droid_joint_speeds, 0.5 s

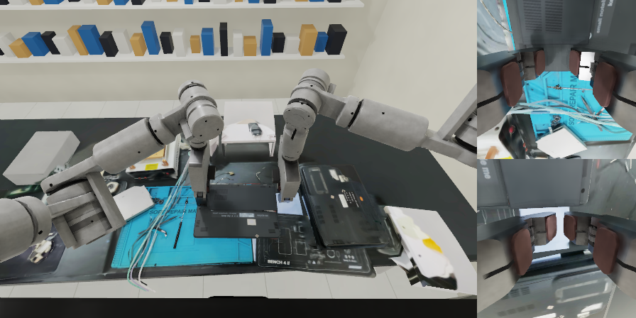R joints -16 84 11 -73 61 94 -26, 512 -165 40, 17 -9 -98, 98 -4 18, 23. L joints -135 -102 152 -79 -35 112 22, 494 127 44, 0 5 -100, -100 4 0, 49. Torso joints 338. Base. Camera 62 1 786, 64 0 -77, 0 -100 0

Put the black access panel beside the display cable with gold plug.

[0.00, 0.01, 0.00, 0.01, 0.00, 0.00, 0.00, 0.72, 0.03, -0.02, -0.03, 0.01, 0.06, 0.01, 0.04, 0.53, 0.000, 0.000, 0.000, 0.000]
